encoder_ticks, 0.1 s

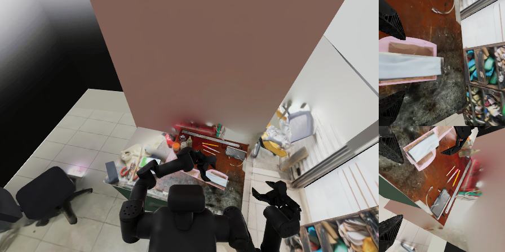R joints 23 -24 -70 -153 6 74 96, 268 -441 175, 75 29 -60, 39 -92 3, 95. L joints -61 9 -65 -100 8 55 -69, 356 -196 52, -24 -59 -77, -92 38 0, 95. Camera -108 -12 1156, 64 0 -77, 3 -100 2
2309,1772,1250,312,2118,2891,3139,95,1348,2149,1308,913,2135,2674,1263,95

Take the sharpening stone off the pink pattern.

2309,1772,1250,312,2118,2891,3139,95,1359,2146,1298,924,2130,2656,1270,89
